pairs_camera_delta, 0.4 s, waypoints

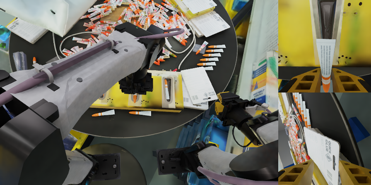R 312 29 546, -14 -52 84, 7 84 53, 33. L -13 -5 497, -5 37 93, 100 6 3, 13. Camera 568, 3 -37 -93

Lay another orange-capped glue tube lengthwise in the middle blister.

R: position x=-1 y=+3 z=+8 rotation rx=-0.1 ry=-0.1 rz=+0.0 grip=+1 | L: position x=+1 y=-6 z=+8 rotation rx=-0.3 ry=+0.3 rz=+0.1 grip=-13
